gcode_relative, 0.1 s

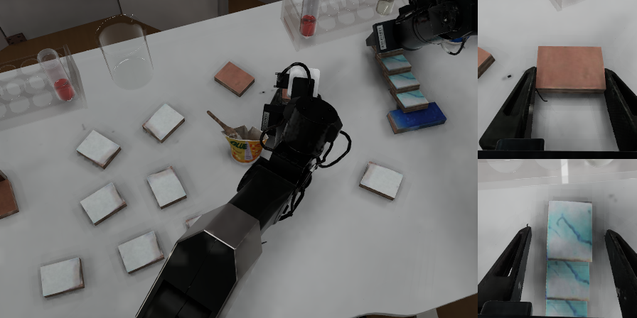R 537 -354 42, 52 -5 -86, -9 -100 0, 62. L 485 -168 24, 81 -42 -41, -45 -89 0, 56. Camera 78 73 741, 42 -14 -90, -32 -95 0

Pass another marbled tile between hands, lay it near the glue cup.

T1 G91 G1 X0.2 Y0.7 Z-5.2 A0.0 B0.2 C0.0 S63.2
T2 G91 G1 X0.0 Y-0.3 Z-2.3 A0.0 B0.0 C0.0 S14.5
